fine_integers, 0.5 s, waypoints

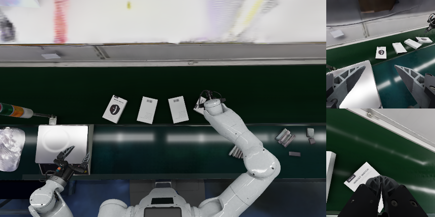R 548 -293 95, 41 -18 -89, 20 -94 28, 0. L 257 415 247, 75 -28 -60, -36 -93 -2, 79. Camera 301 -5 1221, 17 0 -98, 0 -100 0
54836,-29330,9529,28199,3797,5823,0,25657,41480,24690,26320,-5086,13324,7879

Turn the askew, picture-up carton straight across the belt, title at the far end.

54824,-32469,7992,29228,7665,6221,0,25657,41480,24690,26320,-5086,13324,7880
